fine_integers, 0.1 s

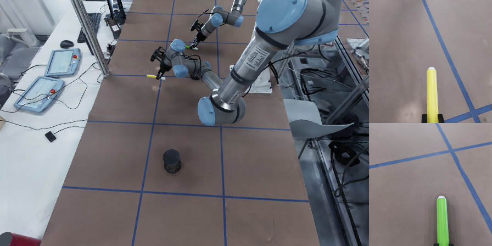R 405 -322 17, 55 -15 -82, -27 -96 0, 14. L 606 72 75, 47 -14 -87, -26 -96 1, 14. Camera 369 1098 1067, 4 -56 -83, -100 -5 -1
40494,-32203,1705,28941,-3982,9091,1406,60625,7230,7468,29442,-3915,7632,1413

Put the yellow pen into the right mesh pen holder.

40486,-32199,1702,28942,-3988,9107,653,52886,4234,14885,30584,-2979,2421,359
